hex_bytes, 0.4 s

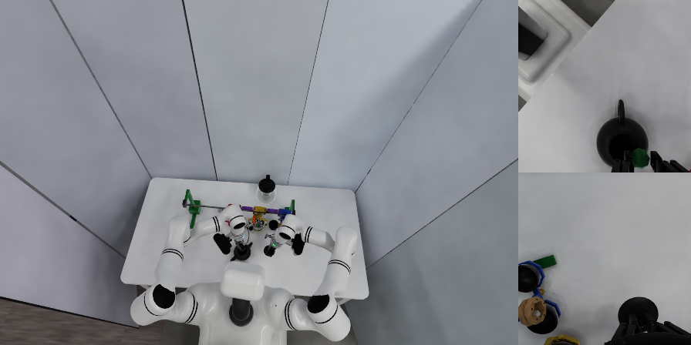R 85 1308 410, -16 99 6, -34 0 -94, 12. L -59 1315 432, 0 100 1, -61 0 80, 22. Camera 1409, 2 84 54, 100 -3 0

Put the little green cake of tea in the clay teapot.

800800800800800800FFF7D578982E7FF80B792FFF
